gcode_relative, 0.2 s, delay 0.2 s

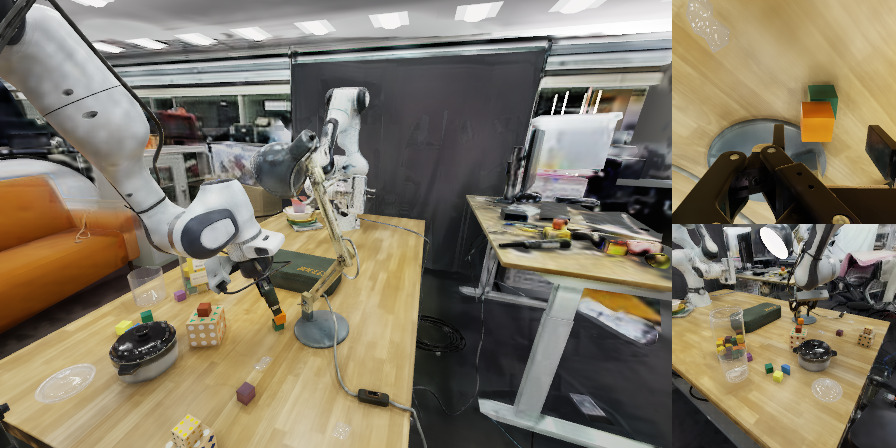R 649 -50 82, 23 -15 -96, 52 85 0, 62. Camera 200 -494 515, 82 47 -32, 50 -86 2

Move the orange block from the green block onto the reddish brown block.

G91 G1 X2.4 Y-1.0 Z-8.8 A0.0 B0.0 C0.0 S62.6
